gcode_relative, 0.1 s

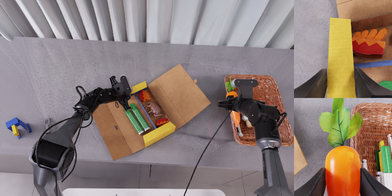R 384 -341 157, 63 -2 -78, -1 -100 2, 38. L 478 73 57, 54 -48 -69, -83 -47 -32, 31. Camera -3 -10 854, 49 0 -87, 1 -100 0

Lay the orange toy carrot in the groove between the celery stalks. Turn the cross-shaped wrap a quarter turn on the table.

T1 G91 G1 X-0.4 Y7.6 Z0.9 A-0.1 B-0.2 C0.4 S0.0
T2 G91 G1 X0.6 Y-3.3 Z0.8 A0.0 B-0.2 C-1.8 S21.3
